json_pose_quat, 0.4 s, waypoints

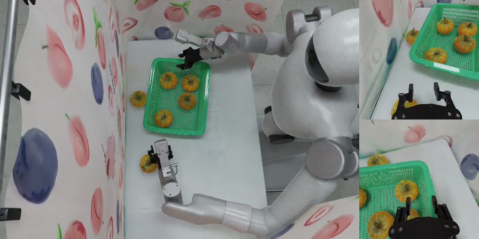R 402 -280 163, 66 -17 -73, -24 -97 1, 44. L 510 88 134, 21 -79 -58, -97 -23 -5, 43. Camera 438 336 1294, -1 -30 -95, -100 5 0
{"right": {"position": [0.402, -0.280, 0.163], "rotation": [0.048, 0.923, -0.113, 0.365], "gripper": 0.044}, "left": {"position": [0.510, 0.088, 0.134], "rotation": [0.270, 0.689, -0.560, 0.372], "gripper": 0.043}}

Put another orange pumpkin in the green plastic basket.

{"left": {"position": [0.548, 0.155, 0.114], "rotation": [0.245, 0.745, -0.501, 0.366], "gripper": 0.044}}
